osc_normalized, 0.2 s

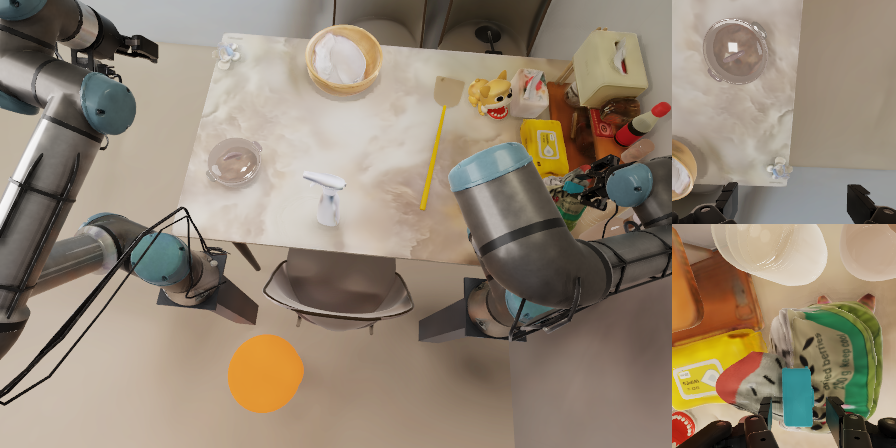R 315 -594 169, 31 18 -93, -94 23 -27, 48. L 377 488 434, 48 1 -88, -3 100 0, 88. Camera -194 12 1069, 35 2 -94, 10 -100 1

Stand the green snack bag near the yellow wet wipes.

[-0.005, -0.003, 0.196, 0.004, 0.001, 0.000, -1.00, 0.000, 0.000, 0.000, 0.000, 0.000, 0.000, -1.00]
